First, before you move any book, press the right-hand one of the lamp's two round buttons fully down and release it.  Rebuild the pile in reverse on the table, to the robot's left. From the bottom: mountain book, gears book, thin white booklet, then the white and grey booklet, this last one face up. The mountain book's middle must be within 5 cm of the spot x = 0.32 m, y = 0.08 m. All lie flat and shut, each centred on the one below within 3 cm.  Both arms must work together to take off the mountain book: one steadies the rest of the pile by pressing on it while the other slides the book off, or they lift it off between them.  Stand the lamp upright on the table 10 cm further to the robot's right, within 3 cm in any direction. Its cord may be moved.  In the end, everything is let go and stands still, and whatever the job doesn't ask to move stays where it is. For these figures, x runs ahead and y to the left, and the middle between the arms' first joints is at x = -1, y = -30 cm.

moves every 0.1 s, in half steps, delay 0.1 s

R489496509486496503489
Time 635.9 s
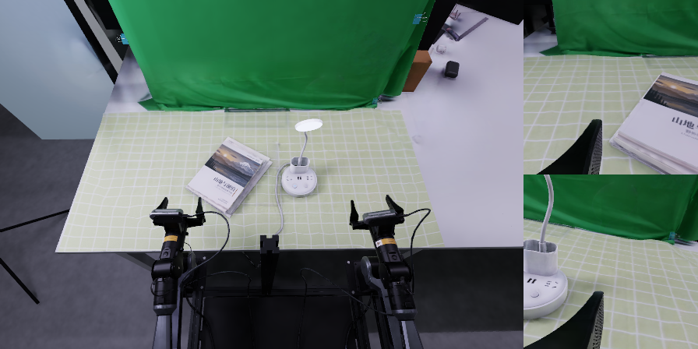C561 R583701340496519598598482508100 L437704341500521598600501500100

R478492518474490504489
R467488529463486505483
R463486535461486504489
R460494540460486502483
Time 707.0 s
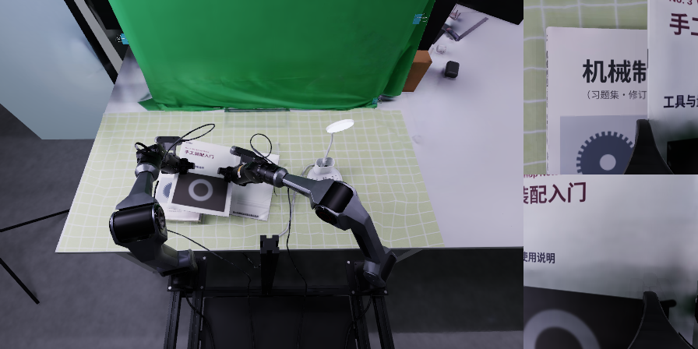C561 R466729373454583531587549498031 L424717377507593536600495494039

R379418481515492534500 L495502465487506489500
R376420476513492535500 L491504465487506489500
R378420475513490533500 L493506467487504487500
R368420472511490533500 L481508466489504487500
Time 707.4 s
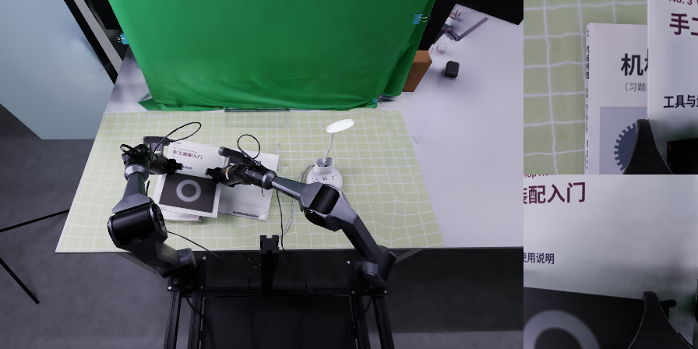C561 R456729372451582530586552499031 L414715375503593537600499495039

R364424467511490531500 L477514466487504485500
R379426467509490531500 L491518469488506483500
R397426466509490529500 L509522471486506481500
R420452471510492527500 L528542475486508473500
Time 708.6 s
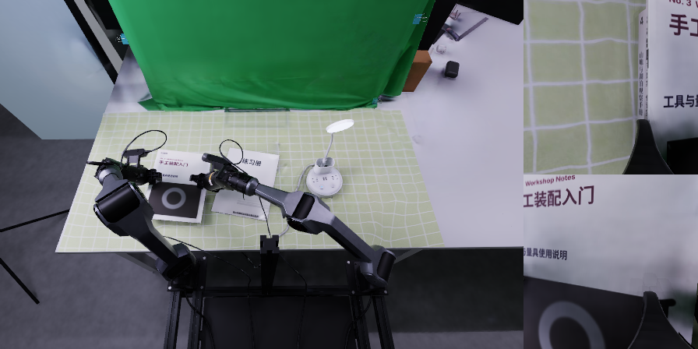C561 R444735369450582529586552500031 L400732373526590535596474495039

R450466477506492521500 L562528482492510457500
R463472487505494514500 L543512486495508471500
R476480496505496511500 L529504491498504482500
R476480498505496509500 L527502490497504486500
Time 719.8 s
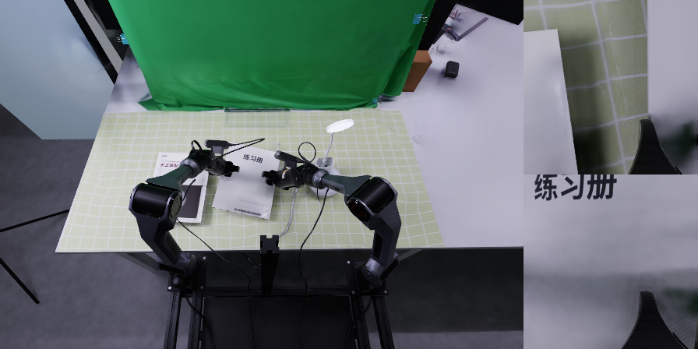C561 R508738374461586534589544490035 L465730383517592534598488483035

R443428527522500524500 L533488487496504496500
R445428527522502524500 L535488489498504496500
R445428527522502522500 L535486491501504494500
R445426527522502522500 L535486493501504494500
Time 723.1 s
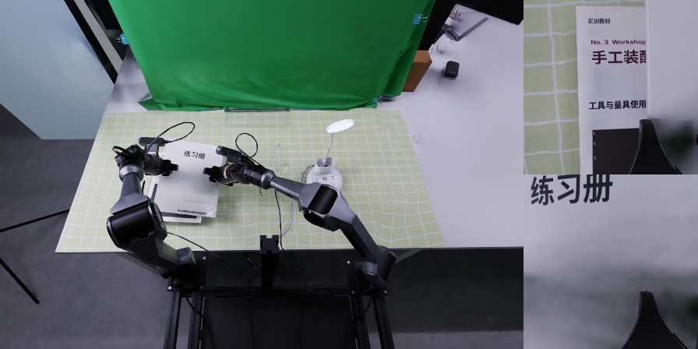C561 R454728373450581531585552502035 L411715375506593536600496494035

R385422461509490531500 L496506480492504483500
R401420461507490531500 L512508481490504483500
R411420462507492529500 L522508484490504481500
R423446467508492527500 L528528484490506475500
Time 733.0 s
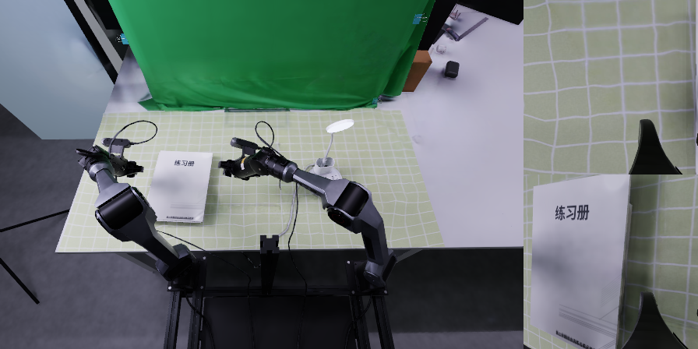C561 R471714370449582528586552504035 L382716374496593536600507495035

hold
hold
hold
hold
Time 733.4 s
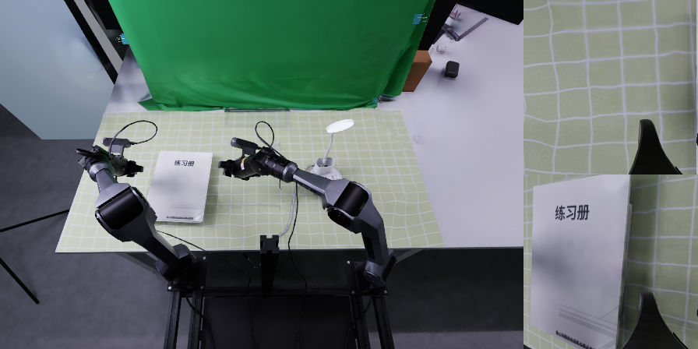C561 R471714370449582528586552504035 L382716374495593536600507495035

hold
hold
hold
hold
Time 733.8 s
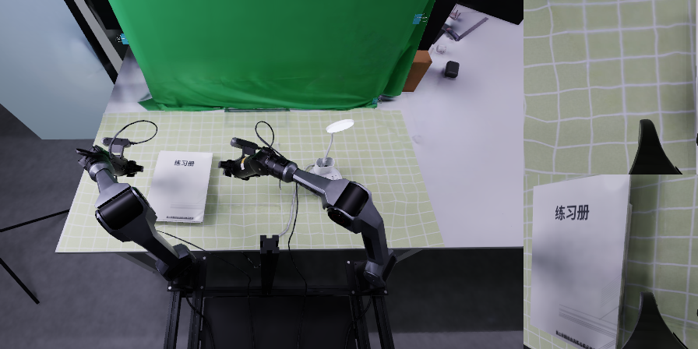C561 R471714370449582528586552504035 L382716374495593537600507495035

done
